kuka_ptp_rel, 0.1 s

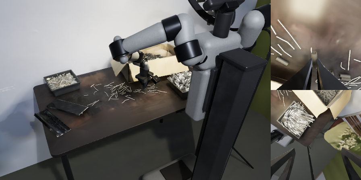R joints -114 86 -73 -130 71 82 -32, 281 -243 448, 31 1 -95, 64 -74 20, 89. L joints -55 49 -78 -103 -40 -17 -61, 365 122 57, 0 -1 -100, -34 94 0, 8. Camera -582 678 814, 72 -38 -58, -46 -89 0

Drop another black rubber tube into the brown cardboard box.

L: PTP_REL {A1 0.28, A2 -0.12, A3 0.14, A4 0.19, A5 -0.15, A6 -0.01, A7 0.10}
L: GRIP(4.5)
